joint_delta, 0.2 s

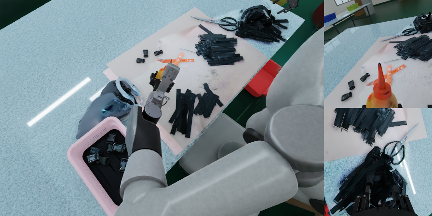R joints -70 59 67 -98 16 -13 66, 292 -499 172, 46 37 -81, 88 -29 37, 45. L joints -71 65 112 -100 -46 -15 -9, 427 137 115, 49 -76 -43, -87 -41 -27, 62. Camera 126 444 795, 28 -28 -92, -71 -70 0

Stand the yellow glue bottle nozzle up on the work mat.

R500500500500500500500501 L594430483524415423633483
